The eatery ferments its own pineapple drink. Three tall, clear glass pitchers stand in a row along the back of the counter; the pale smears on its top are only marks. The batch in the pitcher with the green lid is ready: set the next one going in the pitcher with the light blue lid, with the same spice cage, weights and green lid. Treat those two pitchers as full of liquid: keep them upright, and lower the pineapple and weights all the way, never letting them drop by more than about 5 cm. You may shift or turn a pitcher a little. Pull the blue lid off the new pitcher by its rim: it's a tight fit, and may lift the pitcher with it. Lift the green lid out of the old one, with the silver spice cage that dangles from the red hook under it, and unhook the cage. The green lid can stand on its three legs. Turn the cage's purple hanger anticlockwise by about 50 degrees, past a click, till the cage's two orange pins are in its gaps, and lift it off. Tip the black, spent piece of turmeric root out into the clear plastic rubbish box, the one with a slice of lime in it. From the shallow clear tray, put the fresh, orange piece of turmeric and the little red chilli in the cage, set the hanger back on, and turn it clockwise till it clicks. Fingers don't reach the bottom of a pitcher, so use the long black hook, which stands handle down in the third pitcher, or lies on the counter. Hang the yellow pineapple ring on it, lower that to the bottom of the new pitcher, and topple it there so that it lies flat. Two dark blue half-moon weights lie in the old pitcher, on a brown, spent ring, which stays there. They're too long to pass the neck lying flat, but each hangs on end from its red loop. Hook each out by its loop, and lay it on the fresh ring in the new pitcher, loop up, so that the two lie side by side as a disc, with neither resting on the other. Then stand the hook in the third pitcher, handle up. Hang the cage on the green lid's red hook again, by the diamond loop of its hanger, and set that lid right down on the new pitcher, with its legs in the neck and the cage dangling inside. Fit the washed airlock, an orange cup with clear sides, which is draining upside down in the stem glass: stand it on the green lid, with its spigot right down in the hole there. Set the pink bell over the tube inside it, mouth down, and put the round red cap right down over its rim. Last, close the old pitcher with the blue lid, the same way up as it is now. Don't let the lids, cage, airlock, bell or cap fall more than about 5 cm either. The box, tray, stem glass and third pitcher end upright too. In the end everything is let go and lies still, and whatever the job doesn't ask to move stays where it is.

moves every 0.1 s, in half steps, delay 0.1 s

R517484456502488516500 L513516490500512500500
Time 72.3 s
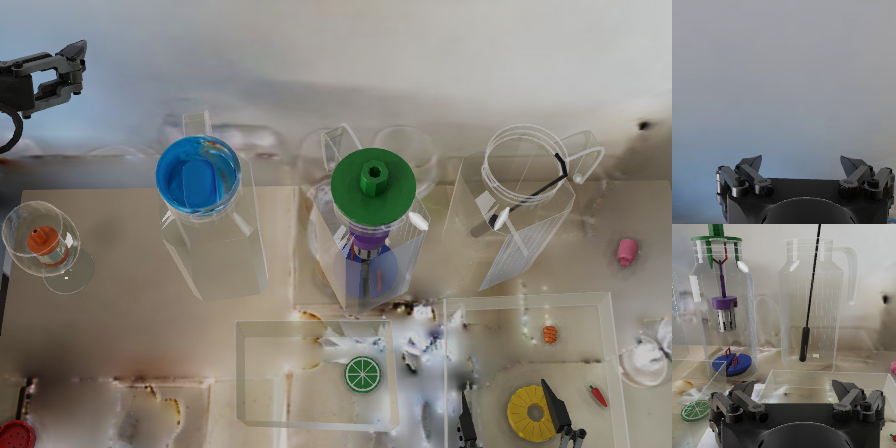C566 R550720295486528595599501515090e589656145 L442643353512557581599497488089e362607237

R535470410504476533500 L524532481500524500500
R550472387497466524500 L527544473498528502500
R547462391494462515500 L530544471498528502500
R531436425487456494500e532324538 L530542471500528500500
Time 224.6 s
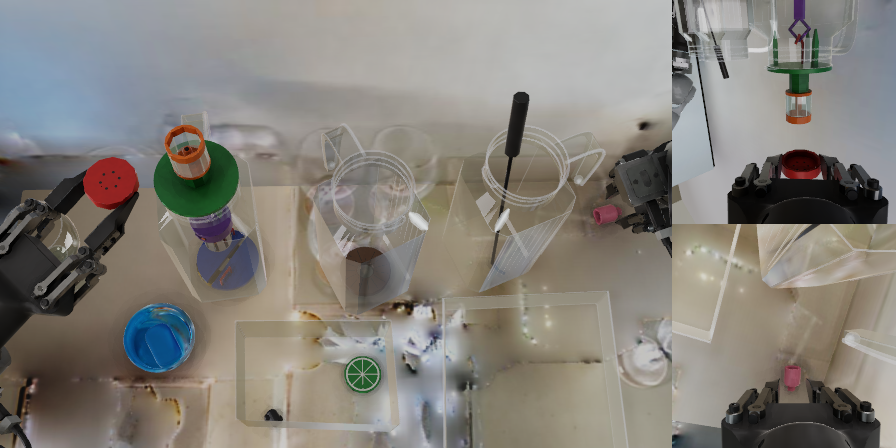C566 R591728351500597523467478592032e597583275 L458654326567475570428502569043e363660198

hold
hold
R501530510498506502500
R502558516496512502500
R503558510496510500500
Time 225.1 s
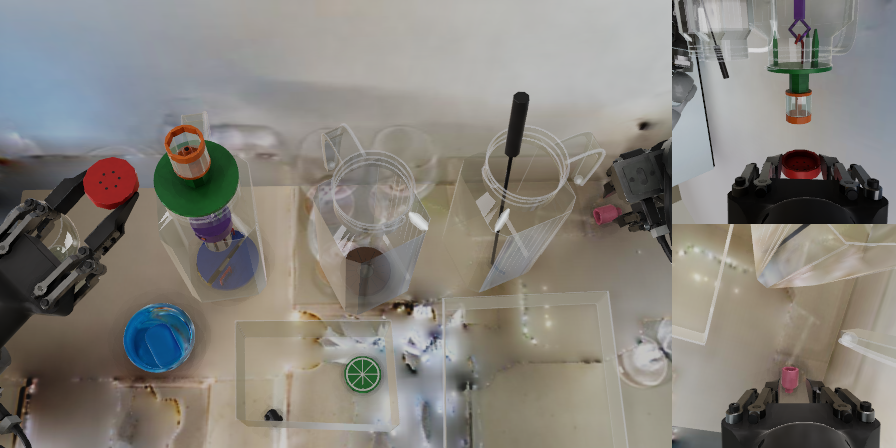C566 R591731353500597523470478593032e597585277 L458654326567475570428502569043e363660198

R500544504
R500520504500500500477
R500508500498500500477
R500502502500500500484
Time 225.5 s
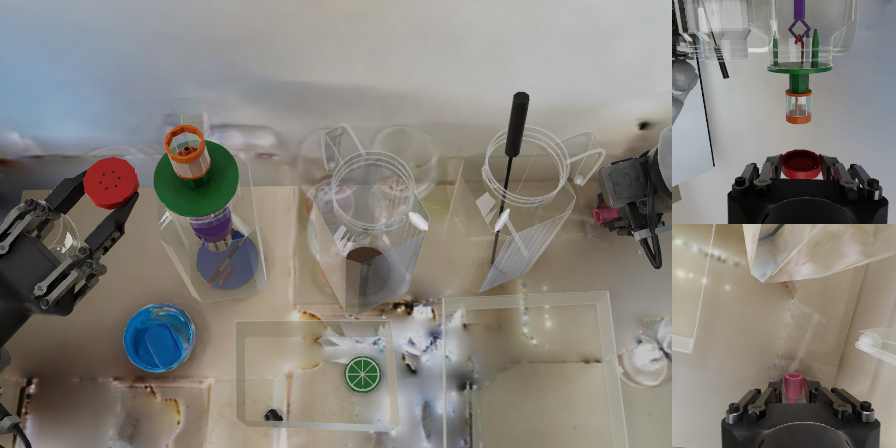C566 R591738354501598522472479594021e596591281 L458654326567475570428502569043e363660198

R498502500500500500488
R498502500500500500488
R500502498498500500488
hold
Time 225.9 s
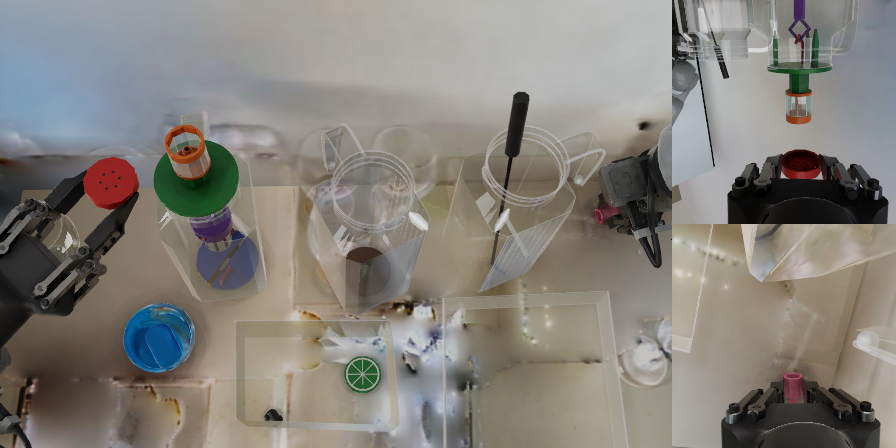C566 R591738354501598522472479594021e596591281 L458654326567475570428502569043e363660198

hold
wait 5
R499474488
R499448478500504500490
R501438446502514496490
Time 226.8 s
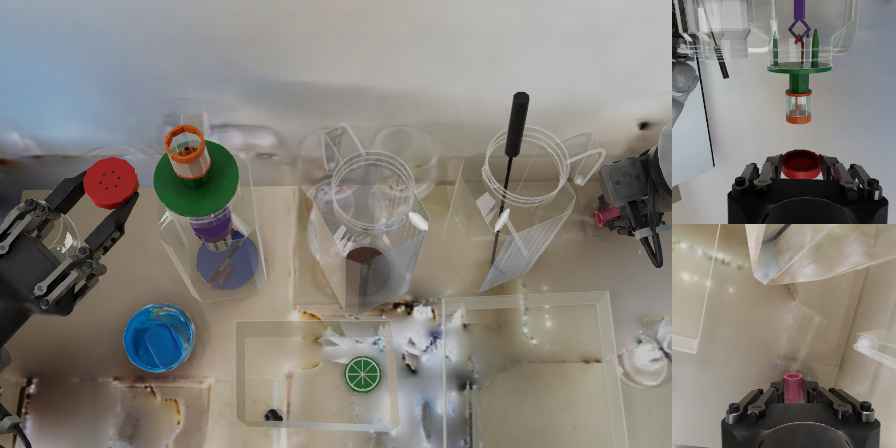C566 R591735352501598521473480594021e596588280 L458654326567475570428502569043e363660198

R500446417501522494490
R482460397496528498490
R472464400496532498490e487444454
R449472407494530499490e475454471
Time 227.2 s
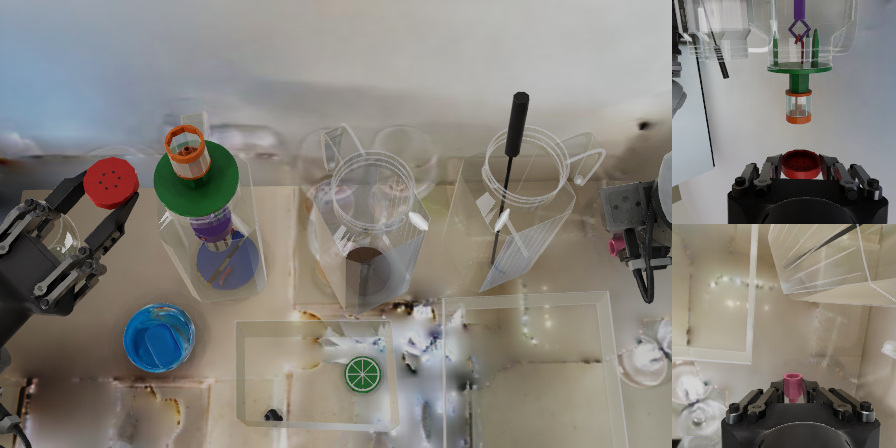C566 R588726333508598518493482598021e596577269 L458654326567475570428502569043e363660198

R436476416490526499490
R420486428492516501490
R413492435494508503490
R421516440493502505490
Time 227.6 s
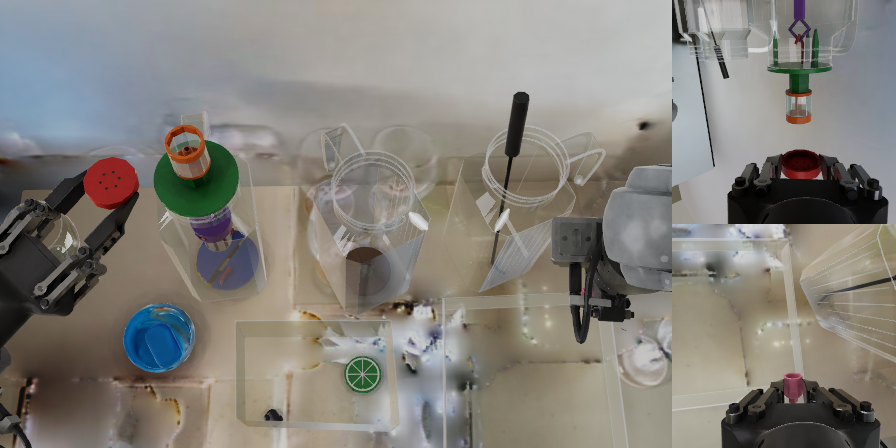C566 R576723319511599511507488599021e593572267 L458654326567475570428502569043e363660198

R430536447495498505490e459502535
R462558465e455516553
R492568483
R505556495
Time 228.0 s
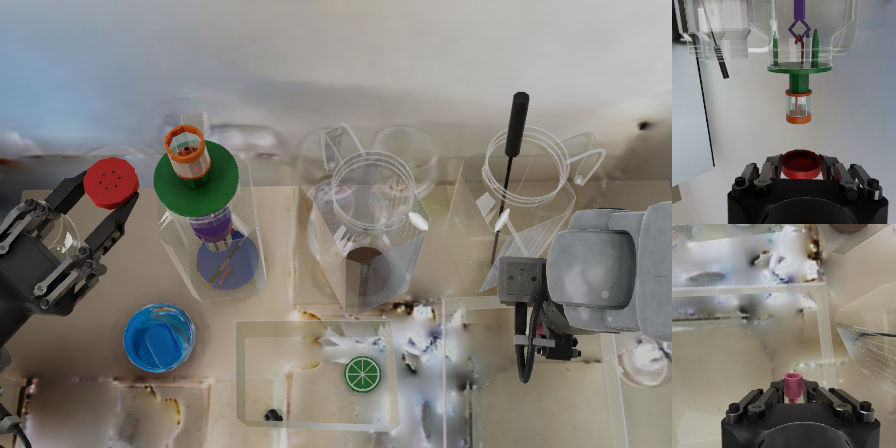C566 R565733311508599509507491599021e587574274 L458654326567475570428502569043e363660198

R503538494
R500516500500500500514e484506516
R500506500500500500513e485498508
R506500503500498498511
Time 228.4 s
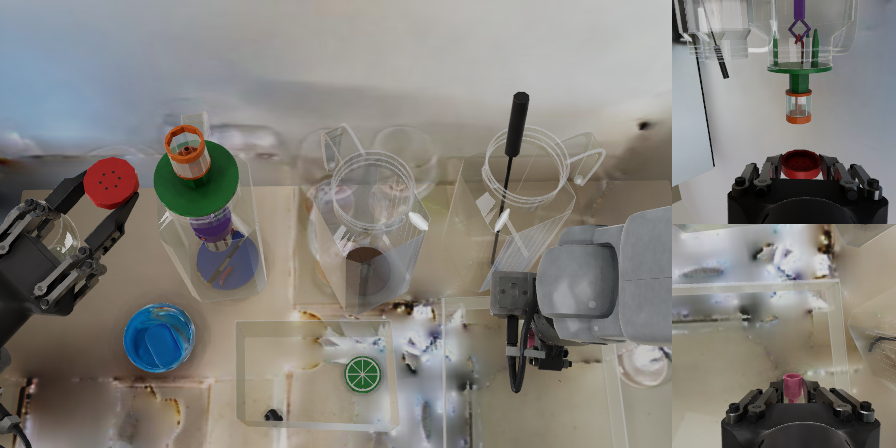C566 R564737310507599508507492599030e586578279 L458654326567475570428502569043e363660198

R506500503
R506500501
R506500501
R506500501
R510482499500500504500
R514466500497500508500
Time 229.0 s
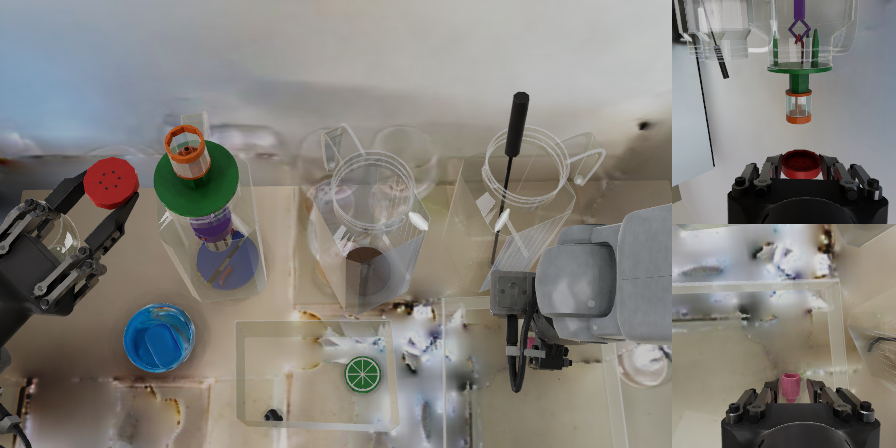C566 R564737310506600507506493600034e587577277 L458654326567475570428502569043e363660198

R522466503498502518490
R526476505497502528490
R534486504494506532483
R535492506494506535488
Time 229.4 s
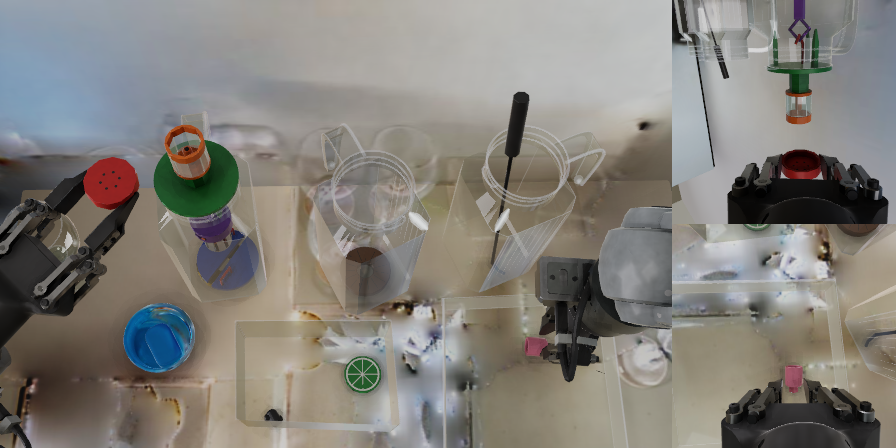C566 R567732309491600503506497600024e593575270 L458654326567475570428502569043e363660198

R526496505498504520492
R520500504500504504500
R504498502
hold
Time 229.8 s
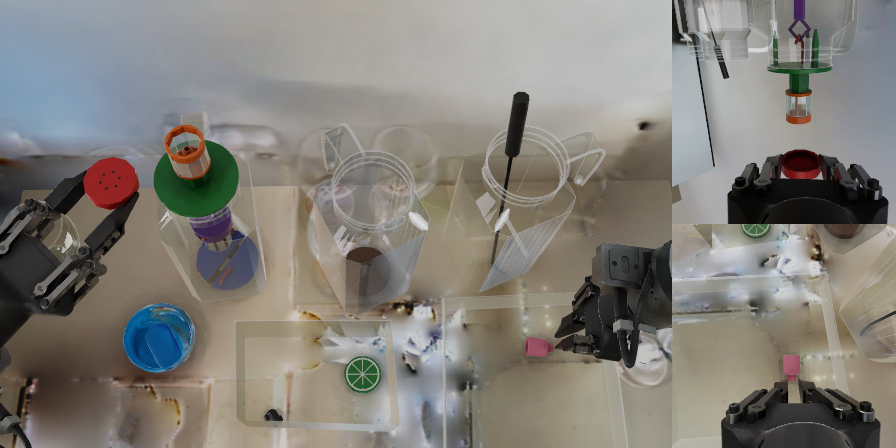C566 R570731310479598501508501600014e601577265 L458654326567475570428502569043e363660198

hold
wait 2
R500510498500500498506
R498518496500498496506
R497524496
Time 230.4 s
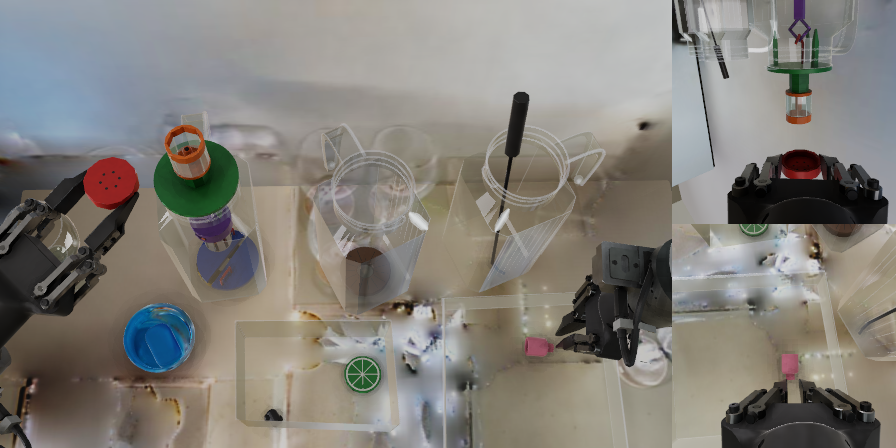C566 R570733310480598501508500600018e601578266 L458654326567475570428502569043e363660198

R497526496
R498524498
R496520500
R498512500500500500487
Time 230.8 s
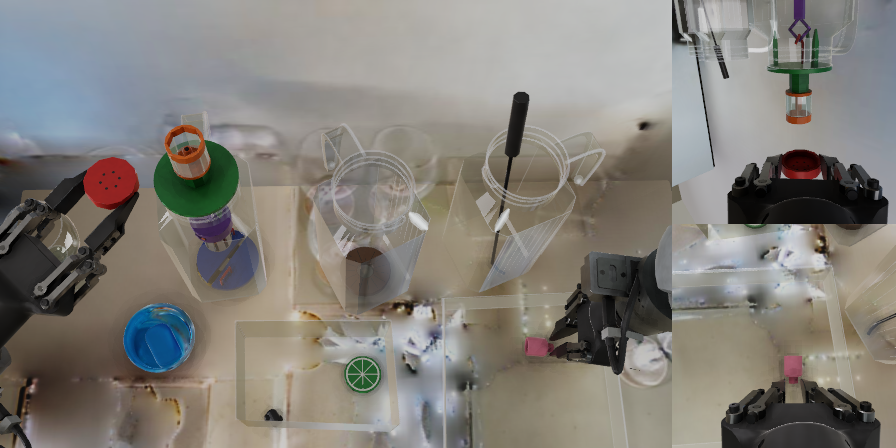C566 R570737309480598501507500600019e601580269 L458654326567475570428502569043e363660198

R500504500500500500487
R502500502502500500492
hold
hold
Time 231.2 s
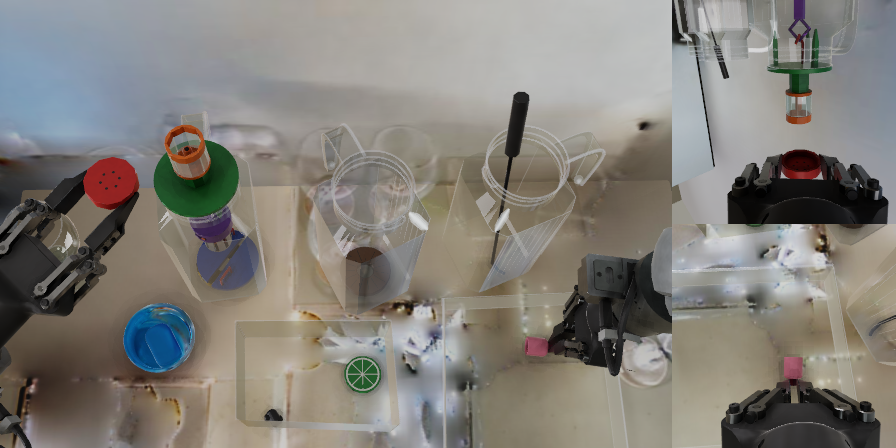C566 R569737310480598501507500600010e601580269 L458654326567475570428502569043e363660198

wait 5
R490470499502496498500
R480438498504490497500
R448416500513468490500
R424410499522450485500
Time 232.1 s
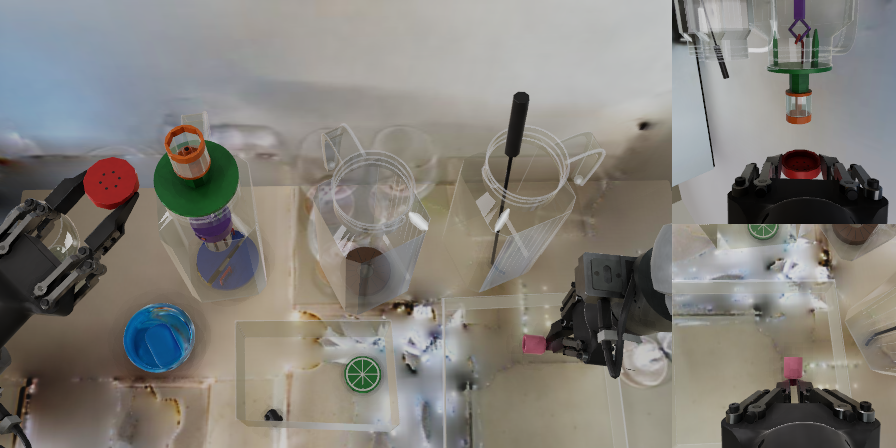C566 R566730309482598503501497600010e599575265 L458654326567475570428502569043e363660198

R400410496528438483500
R398416496528436483500
R394420493528434483500
R396422495530432484500e419440450
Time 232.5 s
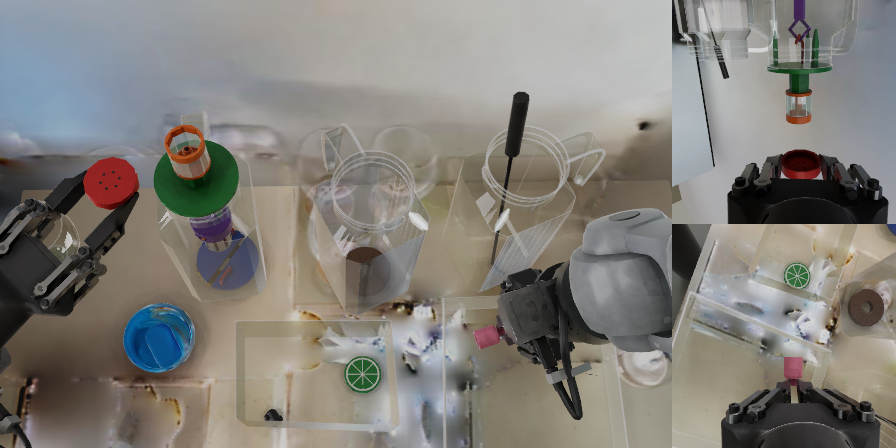C566 R548714308489598515459481589010e586561257 L458654326567475570428502569043e363660198

R394424495528430487500e436450446
R394426497526430489500
R394424509527430493500
R395424518527432495500
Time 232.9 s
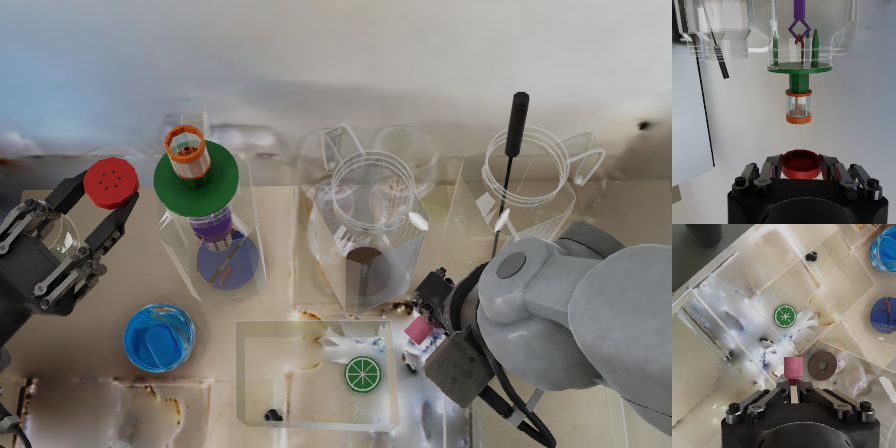C566 R524697308484594529417471548010e575552247 L458654326567475570428502569043e363660198

R403420533533440492500e500490468
R406416545542444489500e497492473
R404414545548446490500
R406414545552448488500
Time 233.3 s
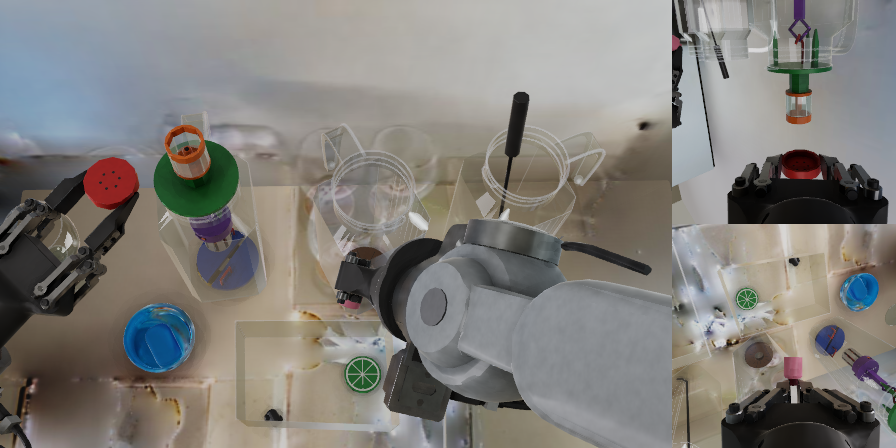C566 R505681316475585546404471502010e572549240 L458654326567475570428502569043e363660198

R412416542552448488500
R415418540554448488500e498498496
R423420539553450494500e519506510
R423422533546448500500
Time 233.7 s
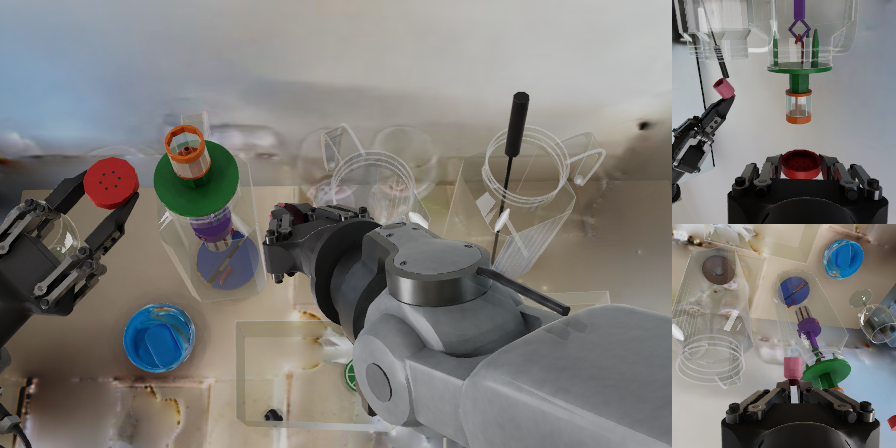C566 R490665324462568563409485462010e569548237 L458654326567475570428502569043e363660198

R440432533541450507500
R451438538541452513500e537522543
R468458534534452518500e554538573
R474468533529452526500
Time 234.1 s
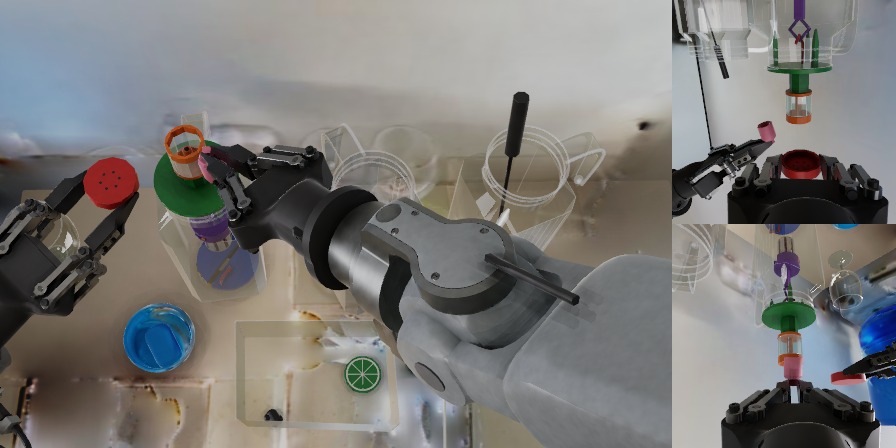C566 R476650330433544560433499426010e574551244 L458654326567475570428502569043e363660198

R475498539523456527500
R471524543517456526500
R484530532506476515500e539576595
R503520523e534542538
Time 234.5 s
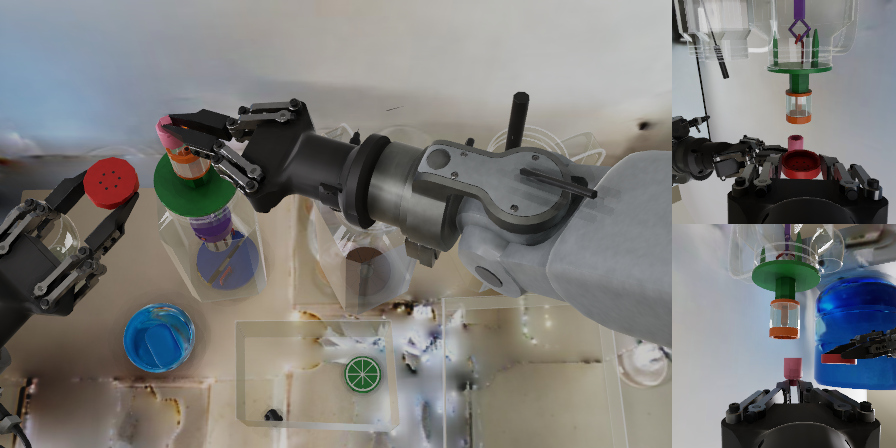C566 R469649335411521540460504408010e581562263 L458654326567475570428502569043e363660198

R498494504
R498496502
hold
hold
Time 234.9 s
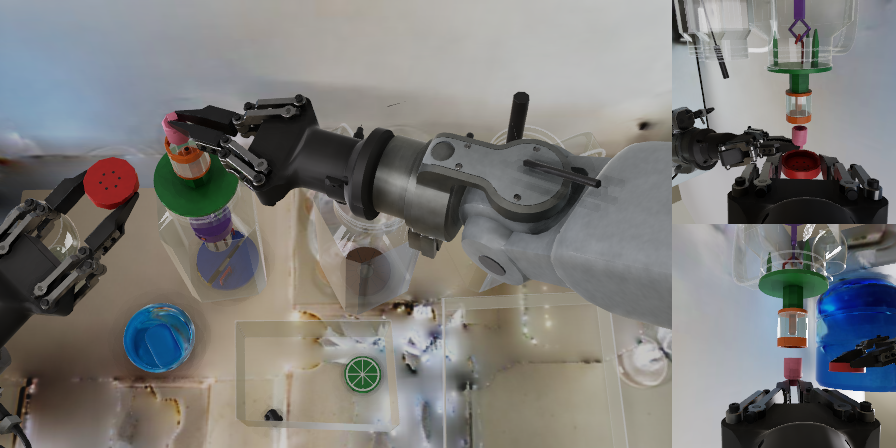C566 R469650336410520539461503408010e585567268 L458654326567475570428502569043e363660198

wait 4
R502510500
R504522500
R504534500e525534523
R502538500e533542526
R502528502
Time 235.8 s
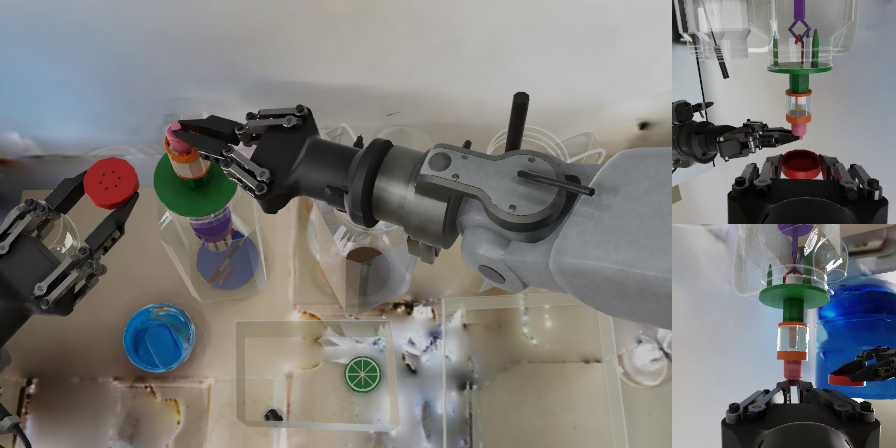C566 R469654336410520539461504408010e586570270 L458654326567475570428502569043e363660198

R502530500
R500518500500500500510e517524512
R502512500498500500510e519518506
R502498502498502502508
